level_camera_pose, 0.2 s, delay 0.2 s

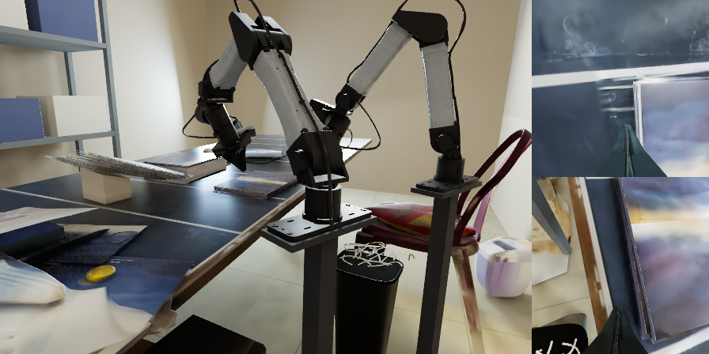R 119 203 902, -51 76 -39, -76 -19 62, 0. L -68 196 975, 37 89 27, 85 -21 -48, 0. Camera 230, 0 23 97, 100 0 0
R530551476449576461424481562000 L483549494537589527585479452000

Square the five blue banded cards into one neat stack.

R529547477444572458424476560000 L483548497536588530586481452000
